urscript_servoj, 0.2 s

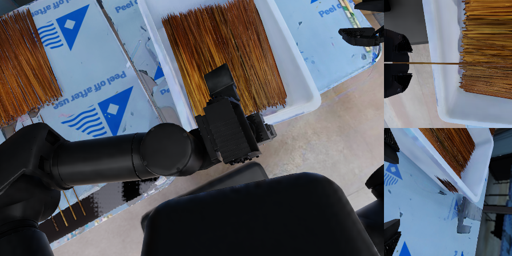R joints 14 -34 -50 -102 -1 35 80, 370 -546 187, 70 40 -59, 48 -88 -4, 82. L joints 110 164 91 -129 157 -15 74, 182 -175 215, -10 -43 -90, -9 -89 44, 2. Camera 166 13 823, 18 -9 -98, -44 -90 0
servoj([0.2385, -0.5850, -0.8647, -1.7772, -0.0218, 0.6118, 1.3899]) # right
rq_move(0) # right
servoj([1.9214, 2.8642, 1.5868, -2.2541, 2.7463, -0.2580, 1.2865]) # left
rq_move(250) # left

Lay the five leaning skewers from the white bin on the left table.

servoj([1.9198, 2.8577, 1.5891, -2.2589, 2.7472, -0.2578, 1.2867]) # left
rq_move(255) # left
